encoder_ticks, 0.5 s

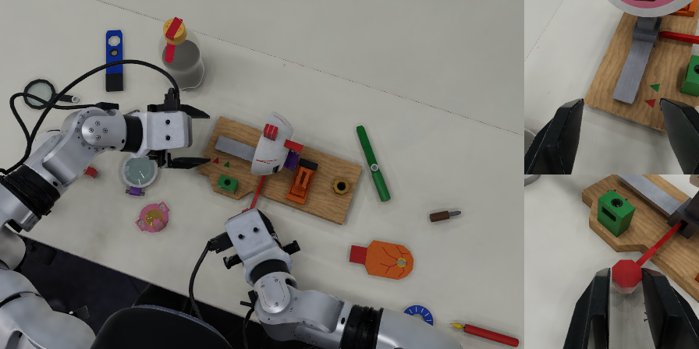R joints -48 -40 81 -29 68 20 -52, 246 18 28, 65 50 -57, 67 -73 13, 20. L joints -37 60 -37 7 -28 8 -46, 331 117 56, 37 -71 -60, -93 -31 -20, 56. Camera 84 -55 941, 24 8 -97, 31 -95 0
1498,1588,2971,1721,2819,2274,1455,20,1622,2734,1630,2132,1727,2138,1523,56

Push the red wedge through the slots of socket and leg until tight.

1436,1623,2950,1714,2946,2366,1378,0,1622,2734,1630,2133,1727,2137,1522,57
